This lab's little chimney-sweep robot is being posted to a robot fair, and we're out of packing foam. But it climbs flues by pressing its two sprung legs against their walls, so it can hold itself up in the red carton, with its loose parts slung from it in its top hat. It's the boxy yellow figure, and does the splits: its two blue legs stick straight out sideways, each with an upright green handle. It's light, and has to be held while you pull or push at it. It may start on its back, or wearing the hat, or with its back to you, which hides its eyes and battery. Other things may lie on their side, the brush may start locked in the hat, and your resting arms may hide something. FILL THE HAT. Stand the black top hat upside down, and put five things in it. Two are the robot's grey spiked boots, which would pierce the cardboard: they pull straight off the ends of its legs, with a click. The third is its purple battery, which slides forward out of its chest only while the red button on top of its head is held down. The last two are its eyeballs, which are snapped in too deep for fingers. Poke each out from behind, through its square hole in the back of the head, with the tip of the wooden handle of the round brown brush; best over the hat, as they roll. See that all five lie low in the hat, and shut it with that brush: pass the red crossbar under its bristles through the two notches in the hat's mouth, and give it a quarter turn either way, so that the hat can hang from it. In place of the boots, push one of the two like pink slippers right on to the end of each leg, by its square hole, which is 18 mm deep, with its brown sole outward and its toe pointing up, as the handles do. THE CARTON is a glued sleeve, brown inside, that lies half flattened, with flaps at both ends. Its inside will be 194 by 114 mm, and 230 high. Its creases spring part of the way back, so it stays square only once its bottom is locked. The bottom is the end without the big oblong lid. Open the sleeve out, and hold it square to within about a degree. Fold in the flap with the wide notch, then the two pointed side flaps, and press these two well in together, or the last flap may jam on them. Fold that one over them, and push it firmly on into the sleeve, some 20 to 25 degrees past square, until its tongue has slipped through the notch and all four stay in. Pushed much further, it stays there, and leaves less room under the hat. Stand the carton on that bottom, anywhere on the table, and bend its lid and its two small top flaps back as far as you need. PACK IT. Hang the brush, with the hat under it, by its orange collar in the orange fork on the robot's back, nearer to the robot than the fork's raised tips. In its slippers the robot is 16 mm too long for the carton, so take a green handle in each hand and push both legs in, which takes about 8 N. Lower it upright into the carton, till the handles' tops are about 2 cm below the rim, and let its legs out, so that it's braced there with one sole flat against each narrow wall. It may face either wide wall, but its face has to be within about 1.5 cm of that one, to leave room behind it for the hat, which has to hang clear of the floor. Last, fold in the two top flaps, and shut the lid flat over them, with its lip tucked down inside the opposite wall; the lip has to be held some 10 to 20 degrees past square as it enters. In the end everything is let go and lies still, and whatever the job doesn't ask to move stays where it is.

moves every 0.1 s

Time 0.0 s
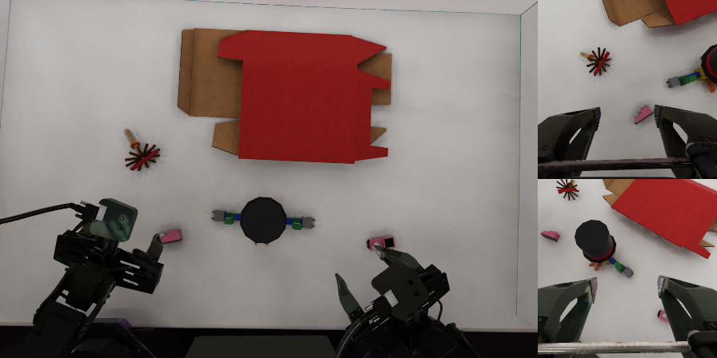C586 R536653226462577551417495445065 L447671242509590542408492538066

L500505499495497500500
L501510499490494500500
L502511501488491500500
L502509503489491499500
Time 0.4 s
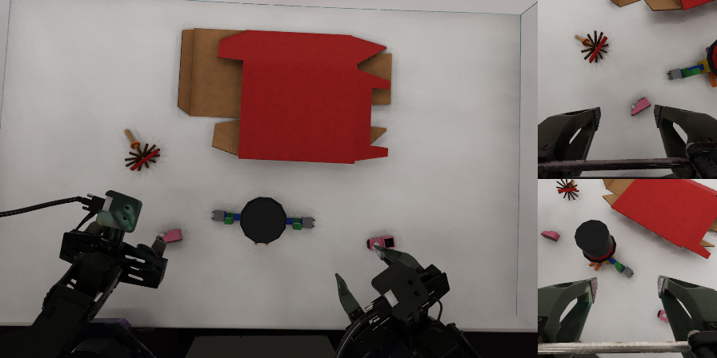C586 R536653226462577551417495445065 L447676240506595530406496533066

L502508503489491499500
L502509504488490499500
L503509504488490500500
L503509503488491500500
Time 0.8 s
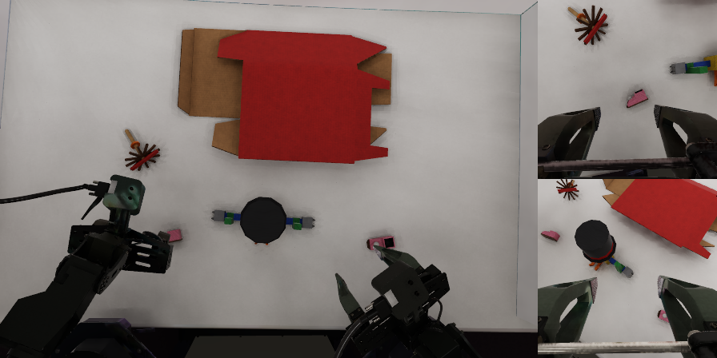C586 R536653226462577551417495445065 L447681239503599515403499523066

L503509503488491499500
L503509503488490499500
L502509503488490499500
L502509503488491500500
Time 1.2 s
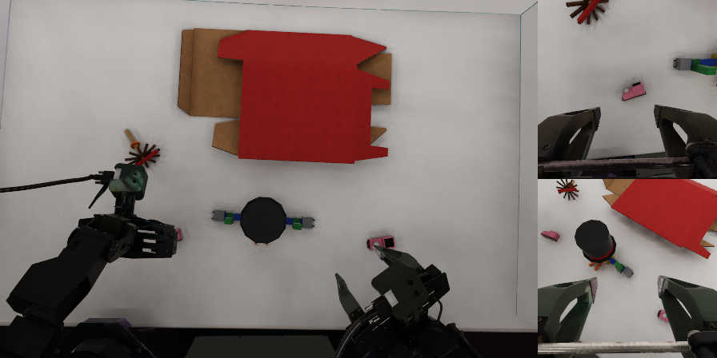C586 R536653226462577551417495445065 L448686238502600498401502512066

L502510503487490500500
L503511503487489499500
L503514502485488499500
L503515502484487500500
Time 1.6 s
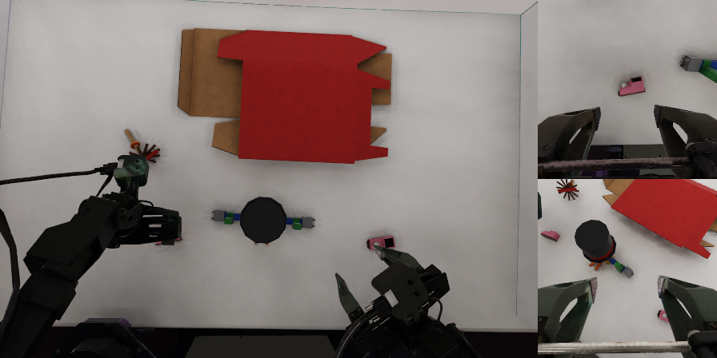C586 R536653226462577551417495445065 L448692237503598480400503499066

L503515502485488500500
L503514501487490500500
L503513502490491499500
L503512502491492499500
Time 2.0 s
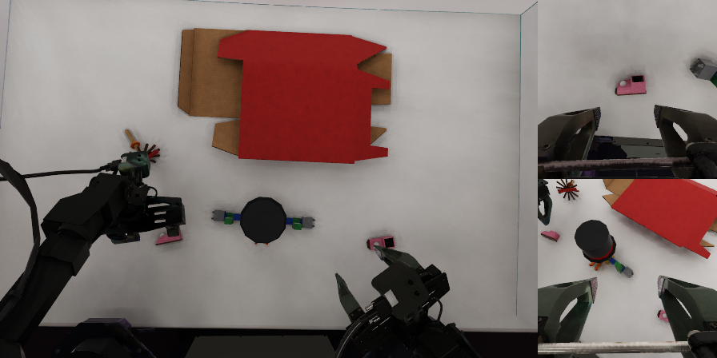C586 R536653226462577551417495445065 L449698236506593464401501488066

L502511502493494500500
L502510501495495500500
L502510501498497500500
L502508502
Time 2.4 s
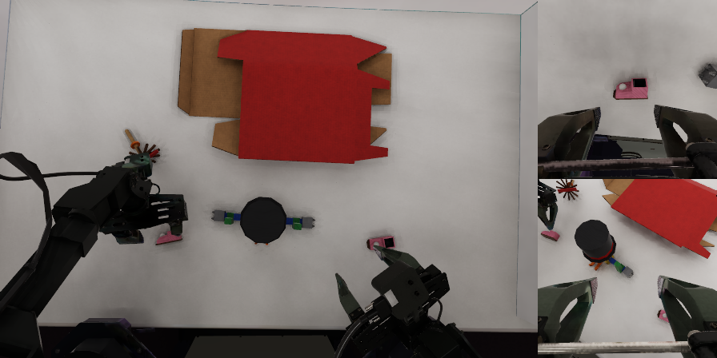C586 R536653226462577551417495445065 L449703235507590457401500484066

L502507502
L501504502
L501503500
L501504499
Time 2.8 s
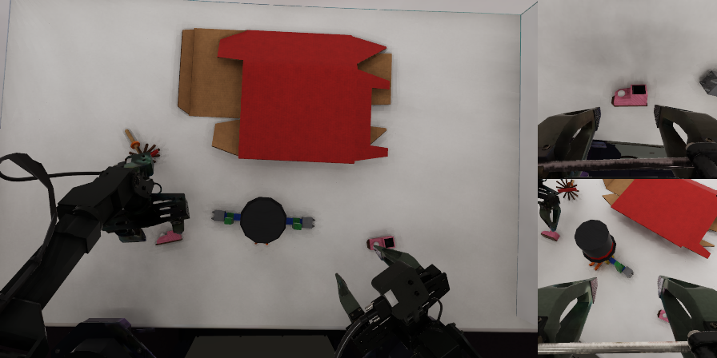C586 R536653226462577551417495445065 L449706236507591458402500483066

L501505498
L501505498
L501503498
hold
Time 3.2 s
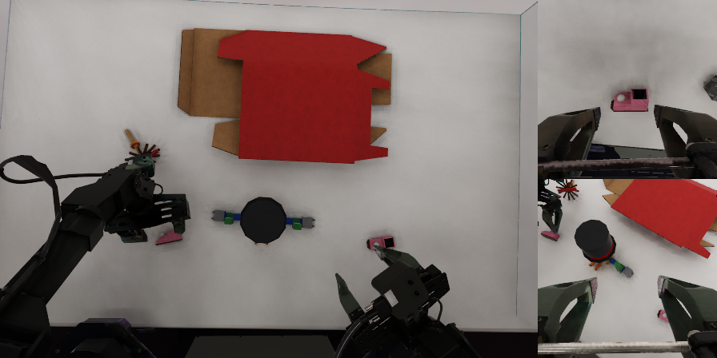C586 R536653226462577551417495445065 L449708235507591459402500482066

L501498499
L501498499
L501497499
L501497499
L501497499
L501497499
L501497499
L501497499
L501497499
L501497500
L500497499
L501497500
L501497499
L501497499
L500497499
L501497500
L501497500
L501497499
L500497499
L501497499
L500497499
L501497500
L501497499
L501497500
L501497500
L501497500
L502499499500499499500
L503502498500498499500
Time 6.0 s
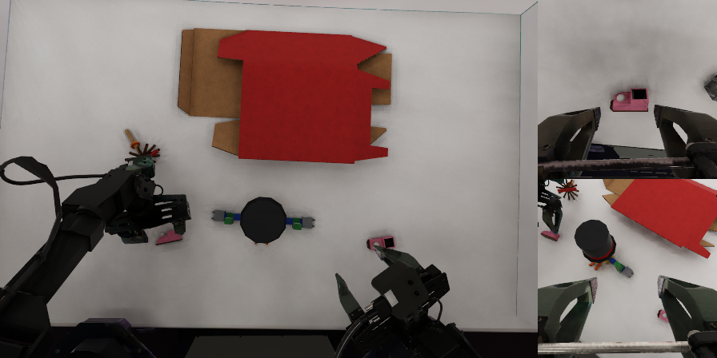C586 R536653226462577550417495445065 L450708235508591458402500481066

L503502498
L502502498
hold
hold
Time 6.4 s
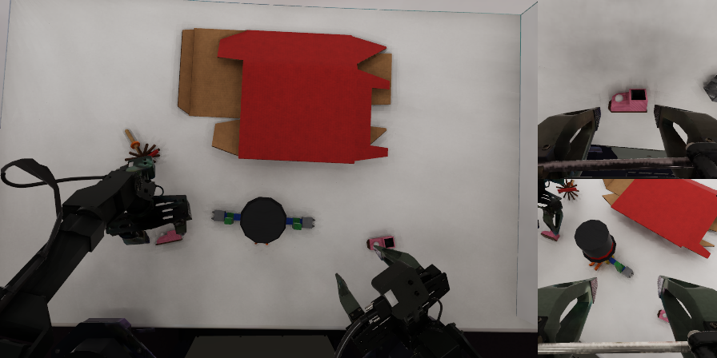C586 R536653226462577550417495445065 L450709234509591458402500480066

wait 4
L501504498
L501508496
L501510495
L501508496
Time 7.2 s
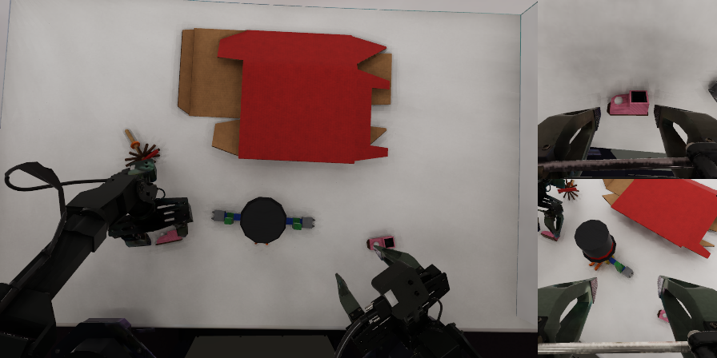C586 R536653226462577550417495445065 L450711233509590458402500480066

L501507497
L501507496
L501507496
L501507497
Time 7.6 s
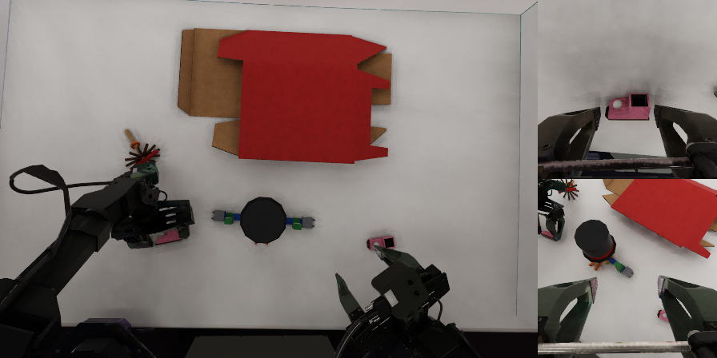C586 R536653226462577550417495445065 L451714232509591458402500480066

L500505497
L501502498
hold
hold
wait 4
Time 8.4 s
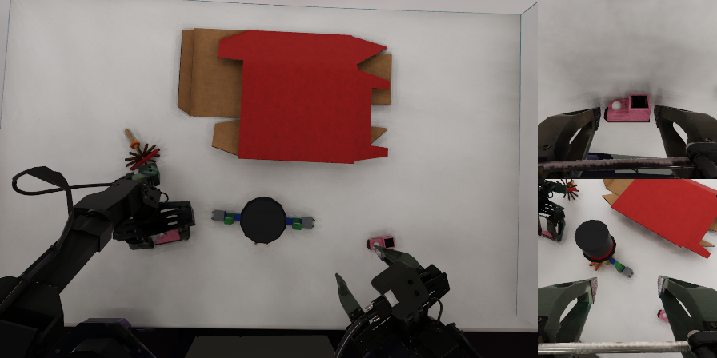C586 R536653226462577550417495445065 L451715232509590458402500480066

L500500501500499500460
L500500501500499500460
L499500501500500500460
L499500501500500500460
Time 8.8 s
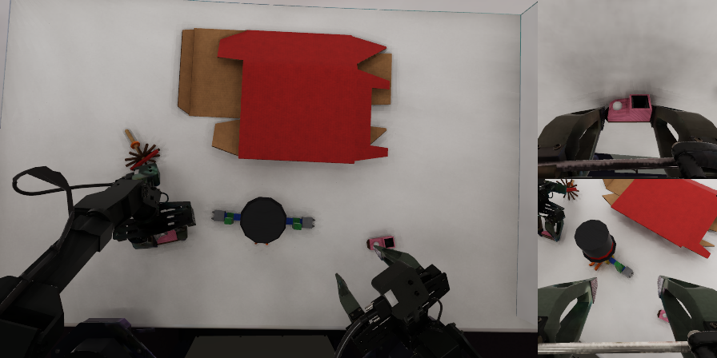C586 R536653226462577550417495445065 L451715232509590458402500480053

L499500501500500500460
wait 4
R500500500508485490500 L499485501500499501490
R500500500516470480500 L499470501
R500500500515471481500 L499467502
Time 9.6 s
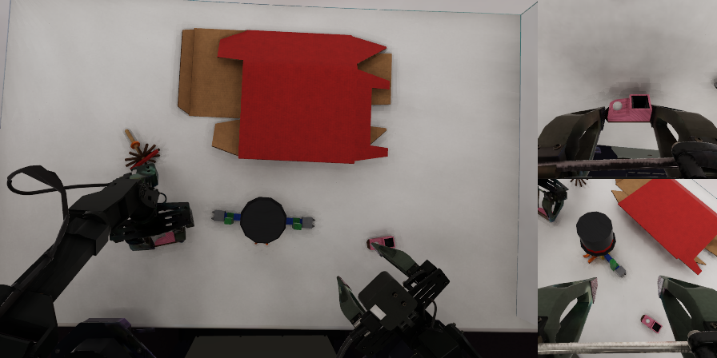C586 R536653226462577551432513428065 L451710231508590457402500480053

R500501500517467478500 L496472505500493503490
R500500500521460474500 L492478506498488507490
R500501499523455470500 L488483508497484509490
R500500499524454469500 L485487511498481510490
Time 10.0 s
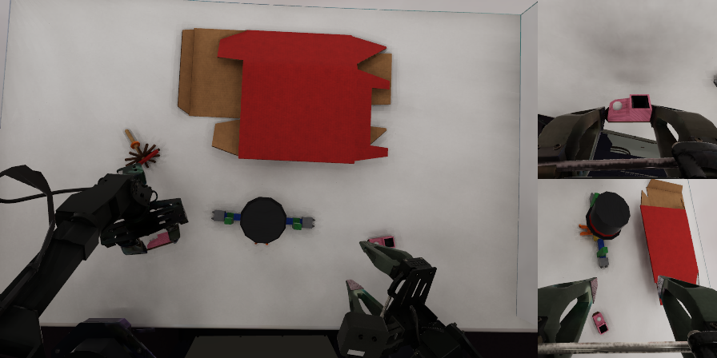C586 R537654226461577551487550415065 L448704230507588453406490468053

R500500500524453469500 L484490511498480511490
R499501499524452469500 L484491512498481512490
R500501500523453470500 L484492511497481513490
R500501500523454470500 L484494510497481513490
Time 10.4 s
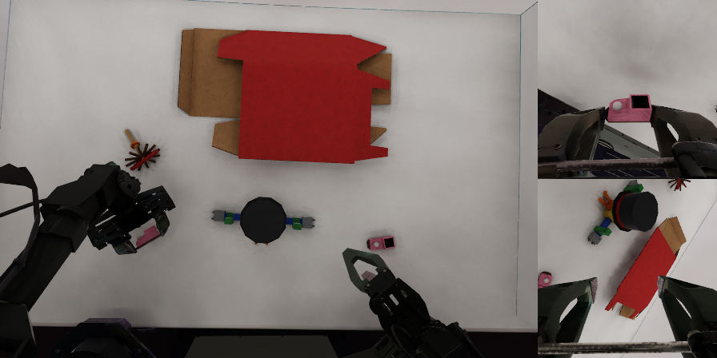C586 R538654227460577550559563450065 L442702232504587451419474448053

R500501499523454469500 L484495509496481513490
R499501499523454469500 L484496509496481513490
R492500508520467478500 L484496508496482513490
R485499517517480487500 L483496509496482514490
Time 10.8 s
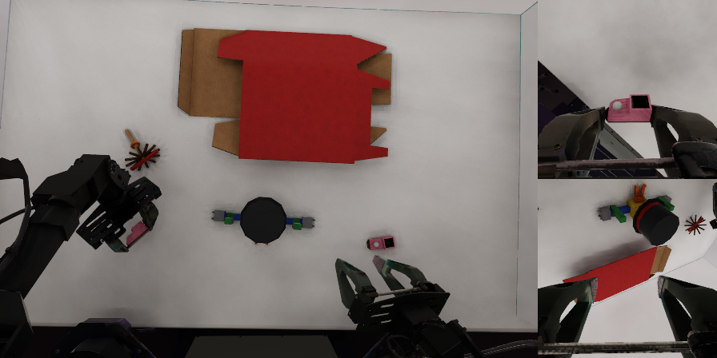C586 R537653229461576552589545502065 L437700234502584446437459434053

R481498521516486492500 L483496508496482514490
R480497522517486492500 L483497509496482515490
R481496521517486493500 L484496508496483515490
R481497519518486493500 L484497508496483515490
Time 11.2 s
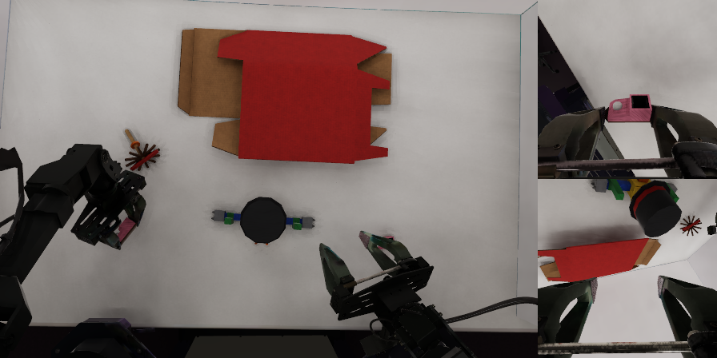C586 R531653237459569560591533525065 L432700235499581441460446426053

R482498518518487494500 L484497508496483515490
R482499515517486494500 L483497507496483516490
R483502513516485493500 L483497507496483516490
R484503512516485494500 L483497507496483516490
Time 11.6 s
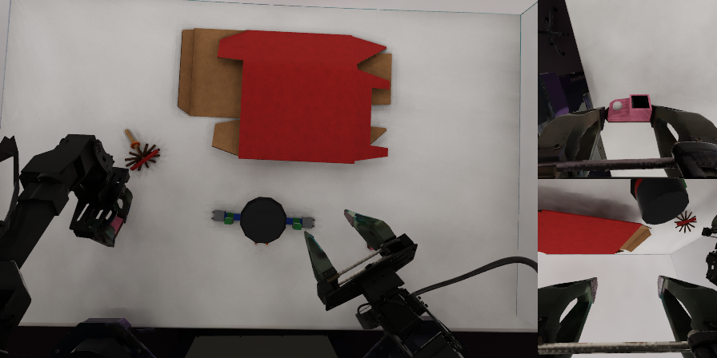C586 R525652243452558566587519546065 L427699236496577436487436424053

R486505511516486495500 L483498507497484517490
R488504510516486495500 L484498507497484517490
R489505508515485496500 L484498507496484517490
R489506506515483495500 L484498507496484518490
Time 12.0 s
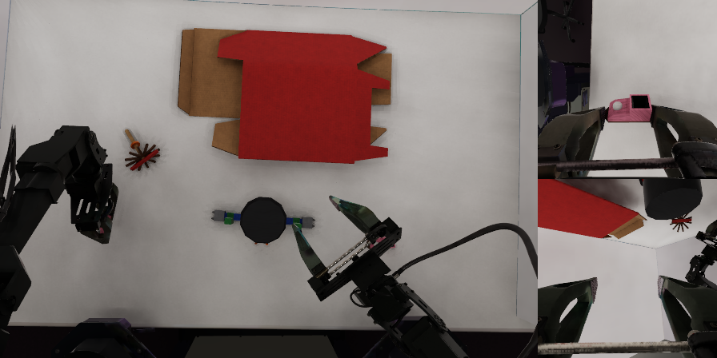C586 R521654247444548567579504562065 L422699237493572431514432428053

R490510503515481495500 L483498507496485518490
R490511501514481495500 L483498507497485518490
R491512499512481497500 L484498506497485518490
R492513497511480498500 L483499506496485519490
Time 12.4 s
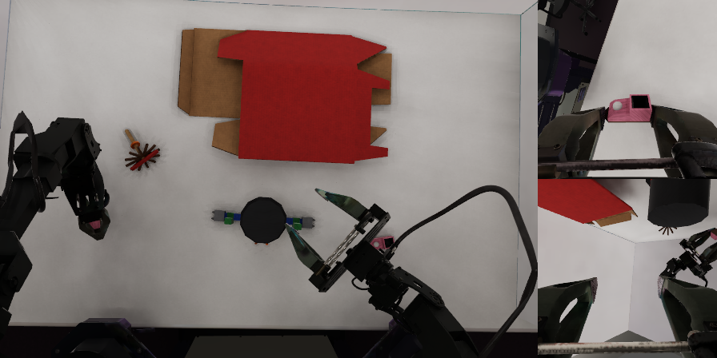C586 R517658249431541560562490578065 L417699238491567426541435436053

R494515495509479500500 L484499507496486519490
R495517493507478502500 L484498506496486519490
R497518492504478505500 L484498506497487519490
R498518492502478507500 L484499506497487520490
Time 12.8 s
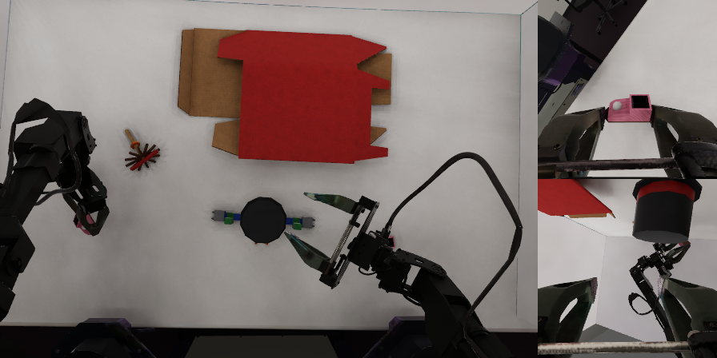C586 R516665247417535542541488590065 L413700239488560421564443448053

R499515493500480509500 L484499506497487520490
R499515493498480510500 L484499506497488520490
R500514494497482512500 L483499506497488520490
R501513494497483513500 L484500506497488520490
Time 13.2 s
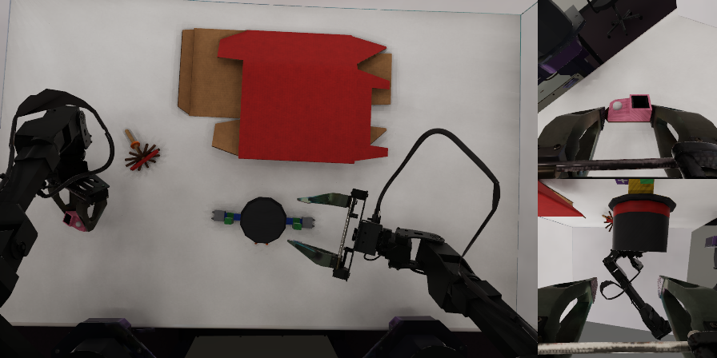C586 R515672244405525520520496598065 L408701240486553416582459461053

R499518496497487511500 L484500506497488521490
R497523498498490508500 L485500506498489521490
R493528498500494505500 L485499505498490520490
R493528500502497503500 L486499505498491518490
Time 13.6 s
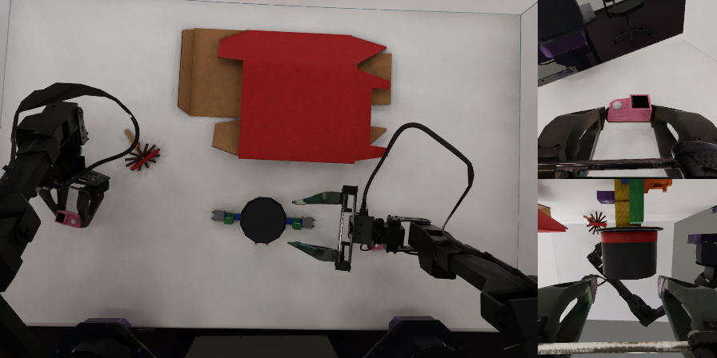C586 R515682244402517510510502599065 L404702241485546413594479473053

R493521500 L489498505499493514490
R494509500 L489502505499493515490
R496500500 L488505505498492517490
R497496500 L490508504499494512490
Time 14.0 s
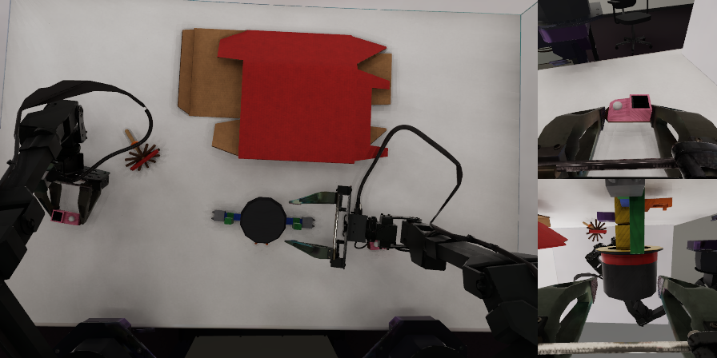C586 R514687244402516509510502599065 L401704241484541410598496480053

R497496499 L493508503500496506490
R497496499 L496507503501498503490
R497496499 L496506503501499503490
R497495500 L497505504
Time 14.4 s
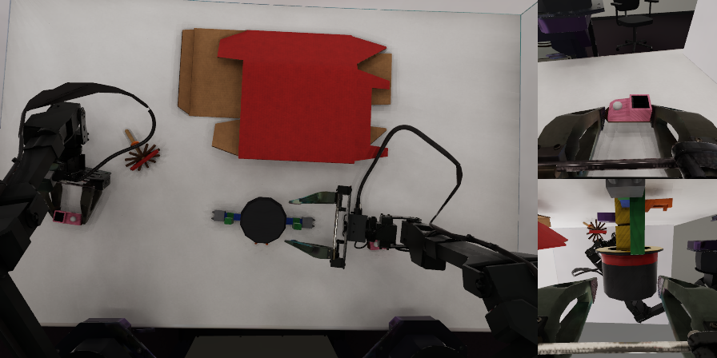C586 R514687244402516510510502599065 L401708241484539409598498482053

R497495499 L497504504
R498495500 L497504504
R497495499 L497504504
R497495499 L497501504502498502490
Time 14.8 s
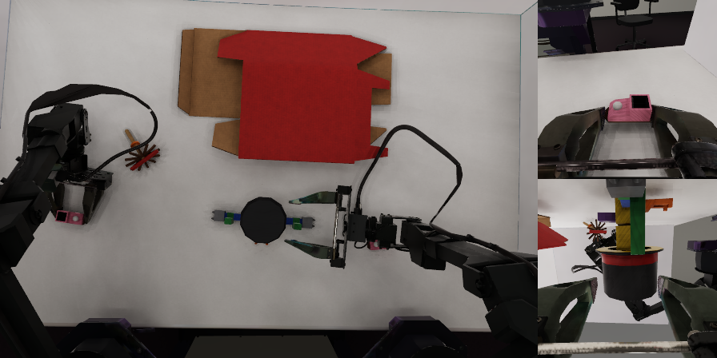C586 R514687244402516510510502599065 L401710241484539409598499482053

R497495499 L498499504
R497495499 L497497504
R498495500 L498497503
R498496500 L497497503
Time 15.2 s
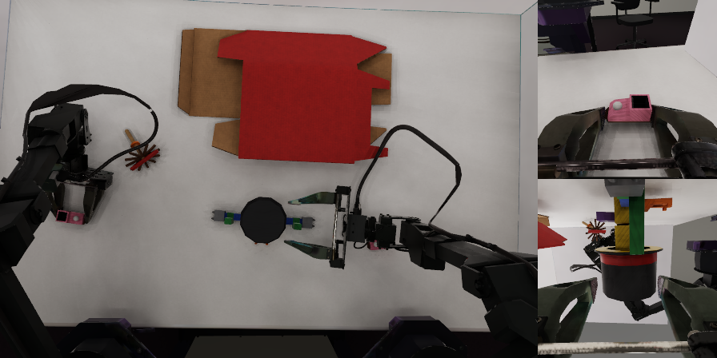C586 R514687244402516509510502600065 L401710241484539409598499482053

R499496500 L497497504
R499495500 L498497503
R499496500 L498496503
R499496500 L498496503
R499496501 L498496503
R499496501 L498496503
R499496500 L498496503
R499496500 L497496503
R499496500 L497496503
R499496500 L498497502
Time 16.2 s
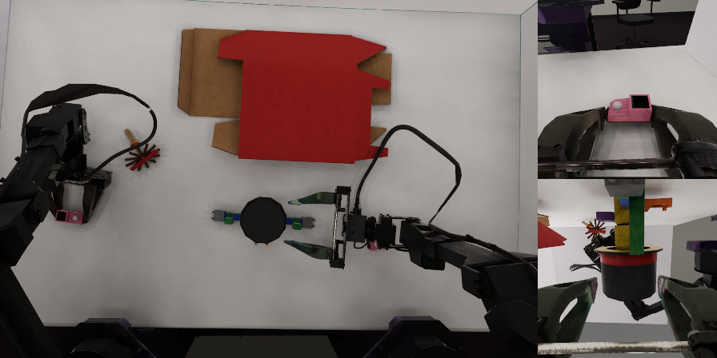C586 R513687244402516509509501600065 L400710241485540409599500483053

R499496500 L499497502
R499496500 L499497502
R500497501 L499497502
R500497501 L499497502
R500498501 L499497502
R500498500 L499497502
R500498500 L499497502
R500498500 L499497502
R500498500 L499497502
R500498500 L499498502
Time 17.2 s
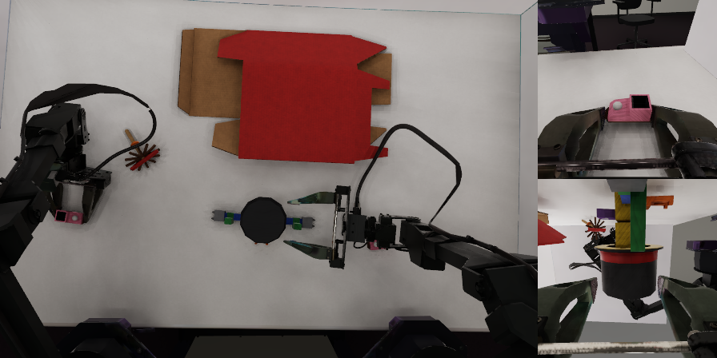C586 R513687244402515509509500600065 L400710241485540409599500484053

L500497502
L500497502
L500498502
L500497502
L500497502
L500500502
L500503502
L500504502
L500506502
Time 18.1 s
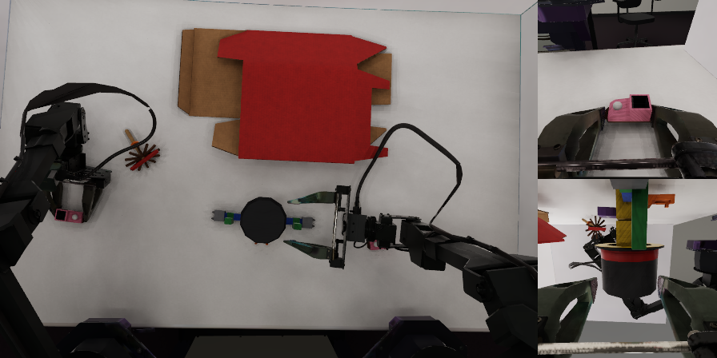C586 R513686244402515509509500600065 L400711242485540410599501484053

L500509500
L500508499
L500509499
L500510499
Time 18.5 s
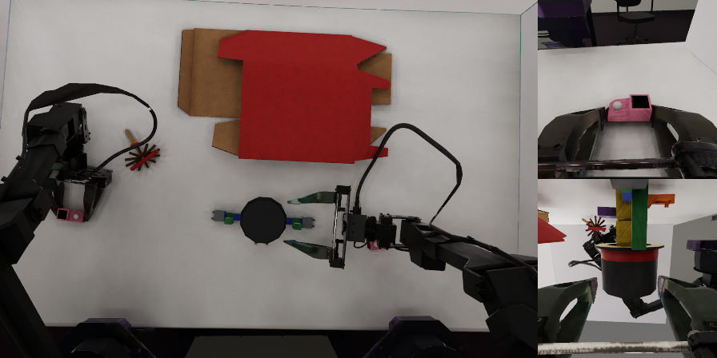C586 R513686244402515509509500600065 L400712242485541410599501484053

L501509499
L500500500
hold
hold
hold
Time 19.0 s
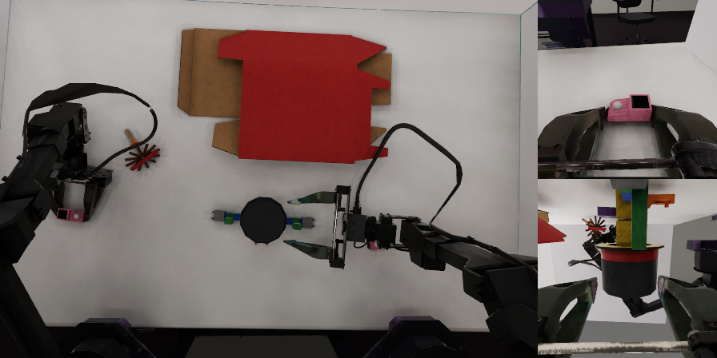C586 R513686244402515509509500600065 L400712242485540410599501484053

R494501499 L500501500500500500514
R489501499499500499500 L500501500501500500506
R485502499 L500501500501500500511
R485502501 L501501500500500500505
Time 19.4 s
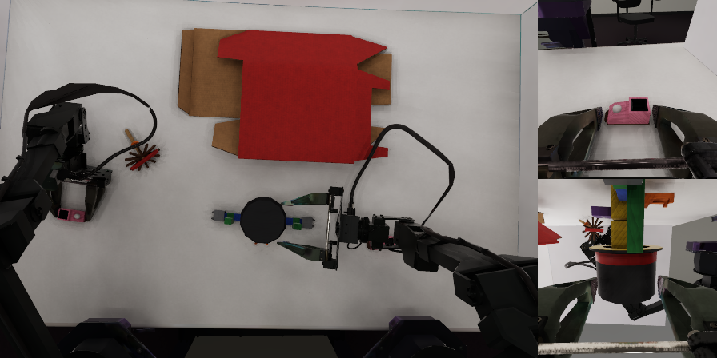C586 R510687243402516508508500600065 L399712242485540410599501484063

R488502503
R491502504 L501501500
R495502505 L502494503
R497502504 L502486506
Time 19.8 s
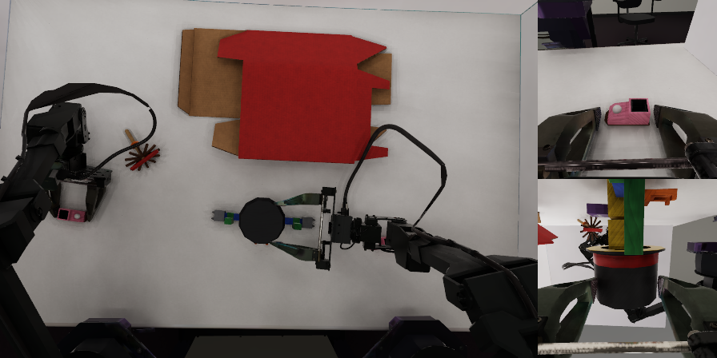C586 R507687243402516508508500600065 L400712242485540409599501484065

R499502504 L504475510
R499502503 L504469512
R500502503 L505471510
R500502503 L506475507
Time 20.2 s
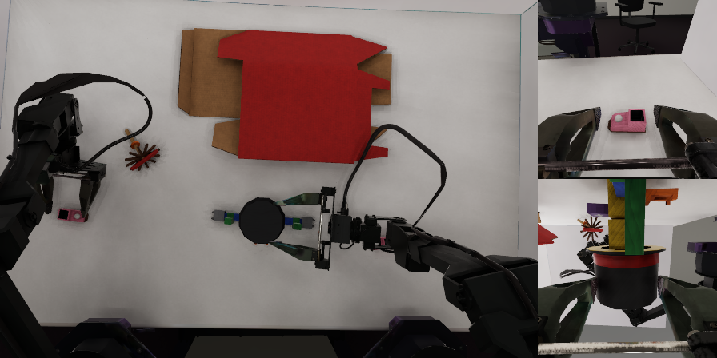C586 R507687243402516509509499600065 L400704244486539409599502485065

R500502503 L508479505
R499502503 L508481503
R500502503 L507484501
R500503502 L507486500
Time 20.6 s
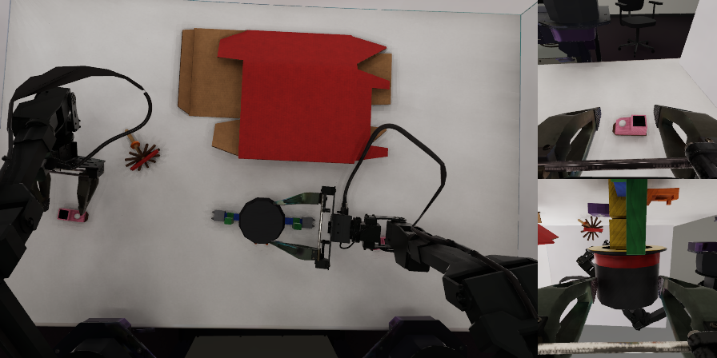C586 R507687243402516509509500600065 L401699246486540410599502485065

R500502502 L506487500
R499502502 L506488500
R500502502 L506488500
R500502502 L506489499
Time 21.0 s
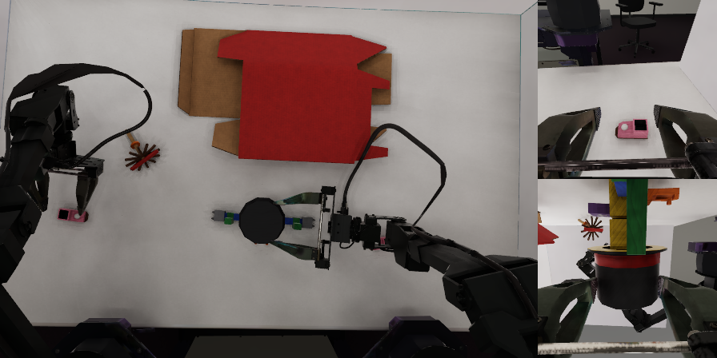C586 R507687243402516509509500600065 L402696246486540410599502485065

R500503502 L505491499
R499502502 L504493500
R500502502 L504496500
R500502501 L503497500
R500502501 L504497500
R500502501 L504496500
R500503501 L503496500
R500502501 L503497500
R500502501 L503496500
R500502501 L504496500
R500502501 L504496500
R500502501 L503496500
R500502501 L503496500
R500502501 L503496500
R500502501 L503496500
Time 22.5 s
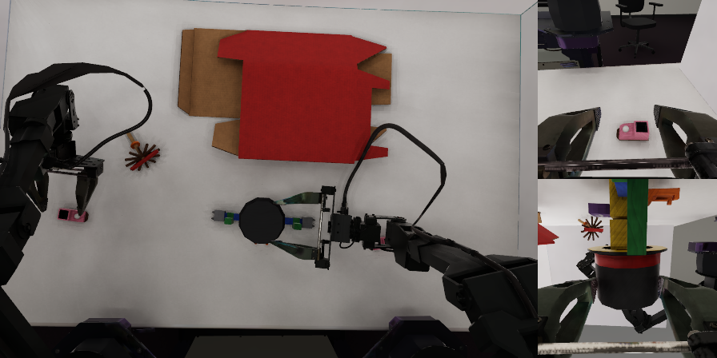C586 R507687244402516509509500600065 L403695245486540410599502485065

R500502502 L503496500
R500502501 L503497500
R500502501 L501498500
hold
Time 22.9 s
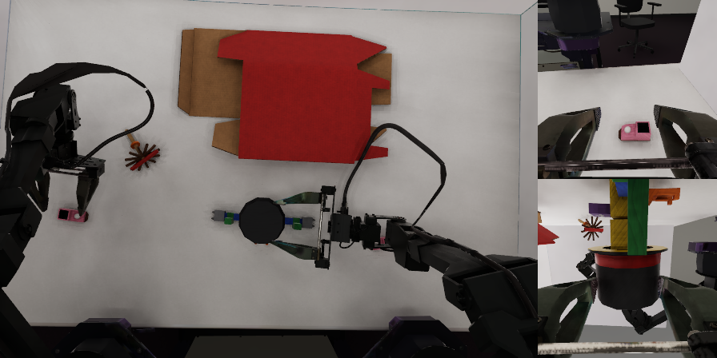C586 R507687244402516509509500600065 L403694245485540410599501484065

R500502501
R500502501
R500502501
R500502501
R500502501
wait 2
R500502501500500500460
R500501500500500500460
R500501501500500500460
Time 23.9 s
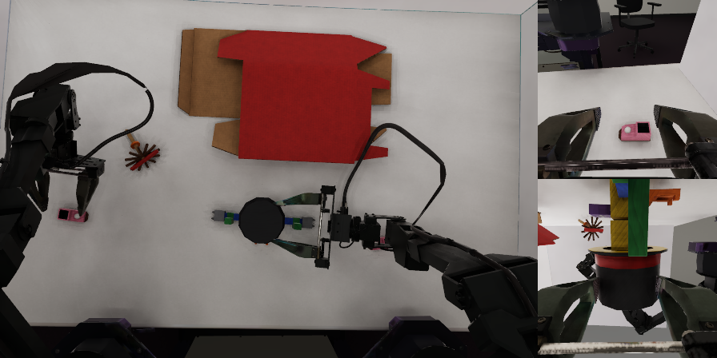C586 R507687244402516509509500600061 L403694245485540410599501484065

R500501501500500500460
R500502501500500500460
R500501501
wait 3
R500489500 L514498499504506496500
R500477500 L527496499507511491500
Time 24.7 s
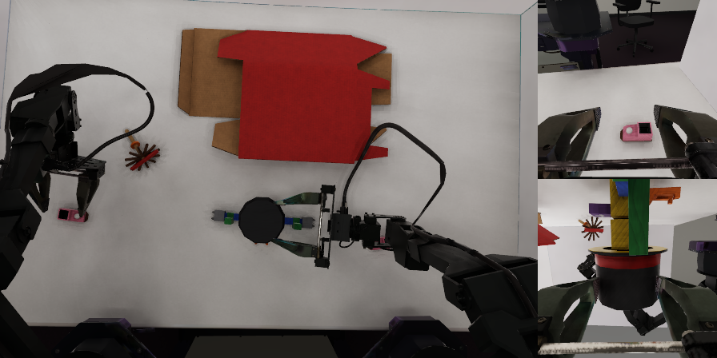C586 R506685244402516509509501600061 L405693245483543411598499481065

R504467500 L538495499509515489500
R509465497 L542495499510517488500
R523473496 L539496498509516489500
R536481498 L536496498508515489500
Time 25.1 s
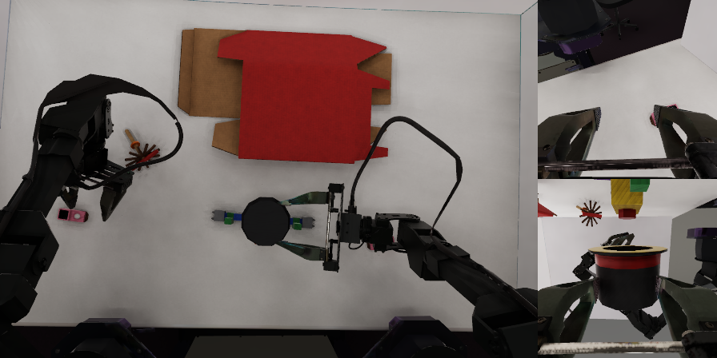C586 R510675244402516507508500600061 L418691245473555421591489461065

R532489499 L526498498506510492500
R533491497 L524498498505509493500
R535490494 L524499498505509493500
R541490495 L526498498506510493500
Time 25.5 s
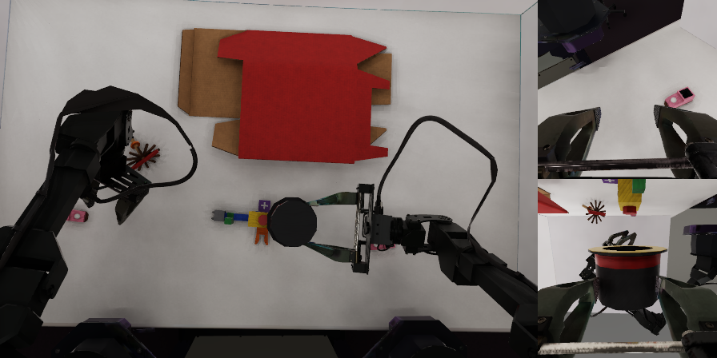C586 R522672244402516508508500600061 L426690245470564429585484450065

R543491496 L528498498506511492496
R542491495 L528498498506511492500
R540491494 L527498498506510492500
R526493496478504502490 L532498498507512491500
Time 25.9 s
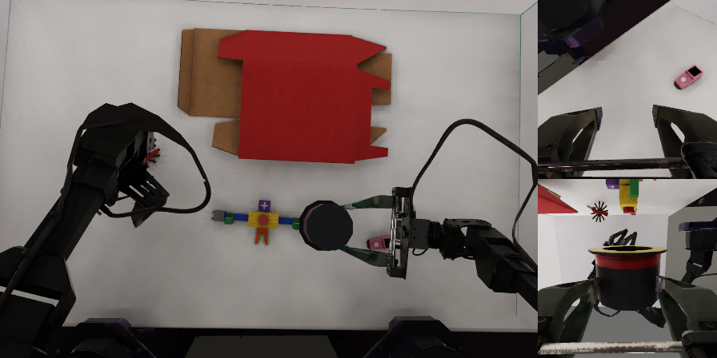C586 R536670242402516509510506599060 L435688244468572439575480437062

R512495499456507503490 L536497498508514490500
R503496499445508505490 L540497497509516489500
R502497501444508505490 L541497497509516488500
R502498502443509505490 L541497497509516488500
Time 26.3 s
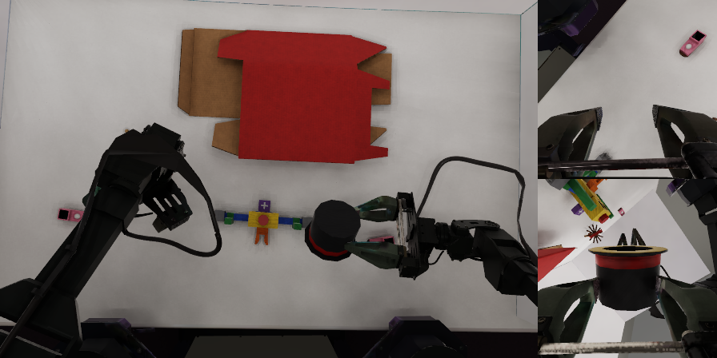C586 R538670241402515508516568571060 L448687244468583453559479422062

R502498501443509505490 L540497497508515489500
R502499501442510506490 L540497497508515489500
R502499501442510506490 L541497496508515488500
R502499501441510505490 L541497497509516488495
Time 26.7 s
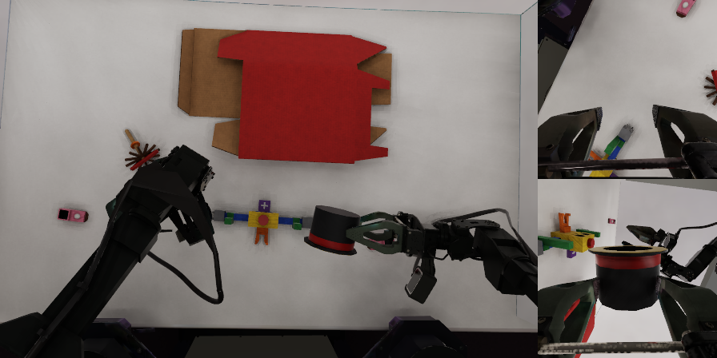C586 R538671241401515508515599503060 L462684244473591469539481410061

R501499501440510506490 L541497497509516488495
R501500500440510506490 L541497497509515489500
R502500500441510505490 L541498497509515489500
R502499500440510506490 L542498497509516488500
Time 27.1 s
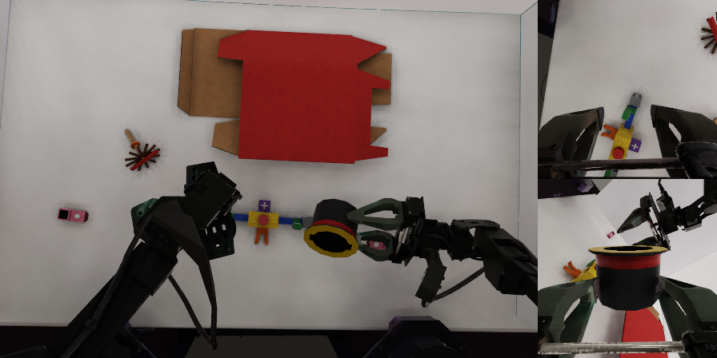C586 R538671240401515509505573432060 L476682243482597484518488402057

R502499500440510506490 L542498497508516488500
R501499499440510506490 L541499497508515489500
R501499499443510505490 L541501497508514489500
R501499499463507504490 L528503498505509493500
